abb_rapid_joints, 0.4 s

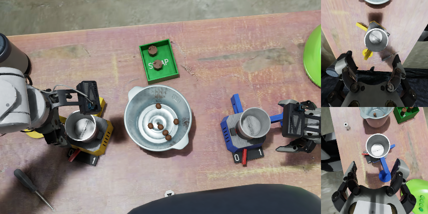R joints 40 -12 -71 -106 -43 -36 -5, 317 -267 182, 14 68 -72, 97 -23 -2, 103. L joints 7 -30 3 -106 23 -36 -60, 373 234 209, 2 -18 -98, -99 -12 0, 103. Camera 194 27 1082, 22 -2 -98, -9 -100 0
T_ROB_R: MoveAbsJ [39.7,-11.7,-71.1,-105.7,-43.0,-36.3,-4.7], vmax, fine, tool0;
T_ROB_R: g_MoveTo 102.9;
T_ROB_L: MoveAbsJ [6.7,-29.8,3.3,-105.8,23.1,-35.5,-60.2], vmax, fine, tool0;
T_ROB_L: g_MoveTo 103.2;

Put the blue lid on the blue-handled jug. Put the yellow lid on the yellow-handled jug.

T_ROB_R: MoveAbsJ [41.8,-2.9,-71.7,-99.0,-48.5,-39.1,-11.9], vmax, fine, tool0;
T_ROB_R: g_MoveTo 103.9;
T_ROB_L: MoveAbsJ [7.0,-23.5,2.6,-103.2,19.9,-28.6,-60.0], vmax, fine, tool0;
T_ROB_L: g_MoveTo 62.8;
